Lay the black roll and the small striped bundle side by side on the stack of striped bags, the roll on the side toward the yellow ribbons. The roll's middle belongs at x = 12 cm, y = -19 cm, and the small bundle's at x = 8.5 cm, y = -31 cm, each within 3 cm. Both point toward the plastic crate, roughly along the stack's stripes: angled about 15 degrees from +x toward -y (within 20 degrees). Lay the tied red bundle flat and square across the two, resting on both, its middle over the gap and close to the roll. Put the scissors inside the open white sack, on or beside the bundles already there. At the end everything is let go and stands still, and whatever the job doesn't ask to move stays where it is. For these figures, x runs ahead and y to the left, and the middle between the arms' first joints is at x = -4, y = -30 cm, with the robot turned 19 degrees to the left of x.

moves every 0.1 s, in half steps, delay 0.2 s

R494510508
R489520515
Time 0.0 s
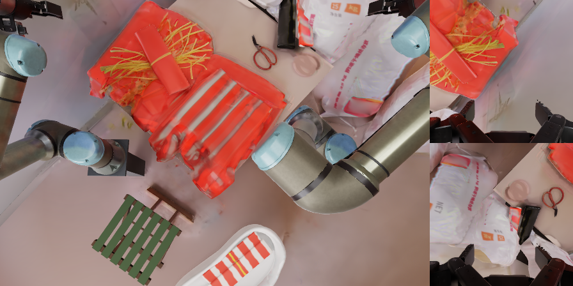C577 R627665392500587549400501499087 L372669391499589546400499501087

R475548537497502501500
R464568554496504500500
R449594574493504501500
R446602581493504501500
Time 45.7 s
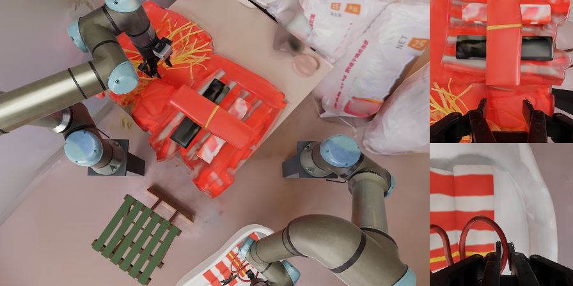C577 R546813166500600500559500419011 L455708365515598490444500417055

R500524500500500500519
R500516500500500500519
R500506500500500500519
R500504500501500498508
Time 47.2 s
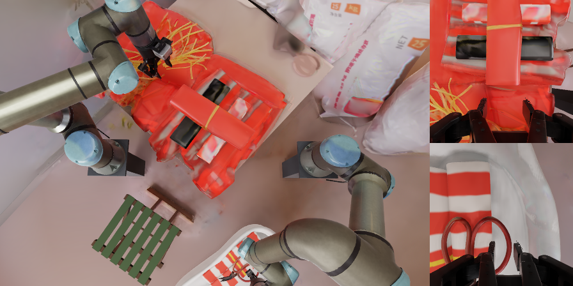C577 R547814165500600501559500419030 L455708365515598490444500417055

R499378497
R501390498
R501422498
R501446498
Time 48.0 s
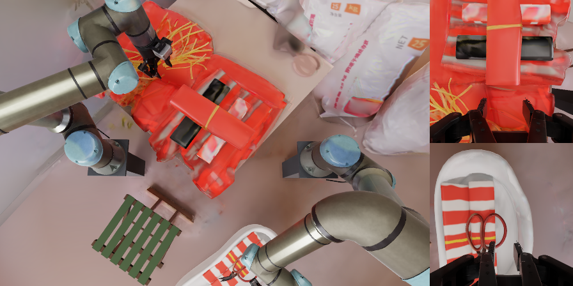C577 R547785165500600501559500419030 L455708365515598490444500417055

hold
hold
hold
hold
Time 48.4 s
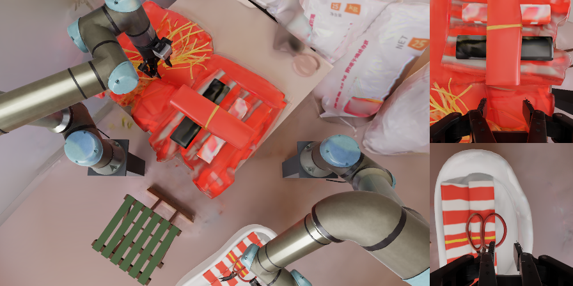C577 R547785165500600501559500419030 L455708365515598490444500417055

hold
hold
hold
hold
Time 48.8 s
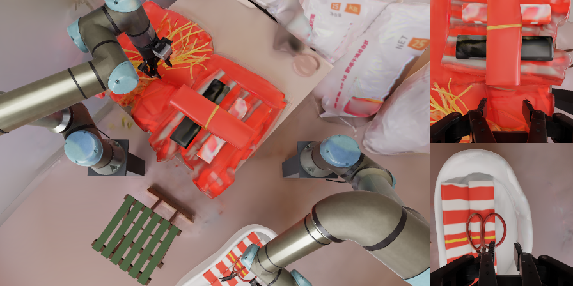C577 R547785164500600500559500419030 L455708365515598490444500417055

hold
hold
hold
hold
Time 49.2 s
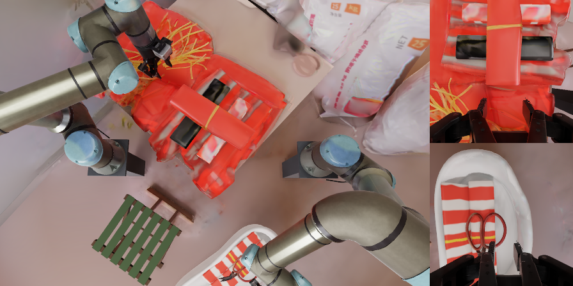C577 R547785164500600500559500419030 L455708365515598490444500417055

done
